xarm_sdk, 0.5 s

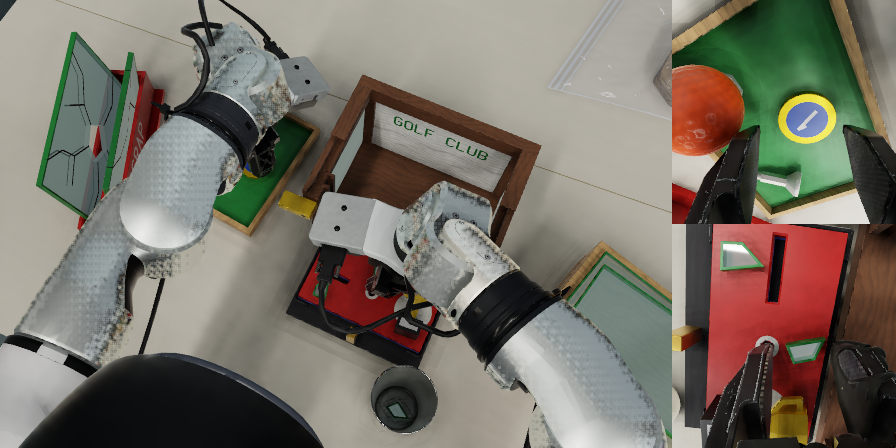R 293 16 45, -6 26 -96, 98 18 -1, 34. L 355 203 31, 1 0 -100, -48 -88 -1, 47. Camera 99 -34 681, 32 17 -93, 46 -89 0
right.set_servo_cartesian([293.4, 16.0, 44.8, -179.5, -15.6, 100.5])
right.set_gripper_position(348)
left.set_servo_cartesian([354.8, 203.3, 31.3, -179.5, -0.5, -29.0])
left.set_gripper_position(482)

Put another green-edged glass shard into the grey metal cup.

right.set_servo_cartesian([292.9, 16.8, 44.6, -179.6, -15.6, 100.6])
right.set_gripper_position(353)
left.set_servo_cartesian([316.9, 187.6, 63.8, -181.1, -8.6, -38.1])
left.set_gripper_position(491)
